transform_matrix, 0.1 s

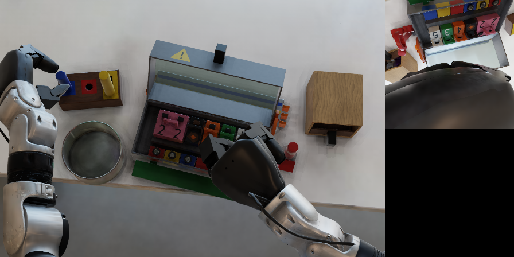R 289 -33 171, 58 6 -81, 25 94 24, 0, tips -28 81 130, -25 84 122, -56 38 53. L 408 263 93, 34 -63 -70, 83 55 -8, 31, tips 29 63 128, 30 100 125, 58 42 50. Camera 44 21 1020, 30 2 -95, 5 -100 0
right matrix: -0.778 0.248 0.577 0.289 0.342 0.938 0.058 -0.033 -0.526 0.243 -0.815 0.171; gripper: 0.000; thumb: -0.028 0.081 0.130; index: -0.025 0.084 0.122; middle: -0.056 0.038 0.053
left matrix: -0.438 0.831 0.344 0.408 0.552 0.550 -0.626 0.263 -0.709 -0.085 -0.700 0.093; gripper: 0.031; thumb: 0.029 0.063 0.128; index: 0.030 0.100 0.125; middle: 0.058 0.042 0.050

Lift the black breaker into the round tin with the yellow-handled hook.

right matrix: -0.779 0.248 0.576 0.289 0.341 0.938 0.058 -0.033 -0.526 0.242 -0.816 0.171; thumb: -0.028 0.081 0.129
left matrix: -0.403 0.858 0.320 0.405 0.591 0.511 -0.624 0.266 -0.699 -0.063 -0.713 0.117; gripper: 0.038
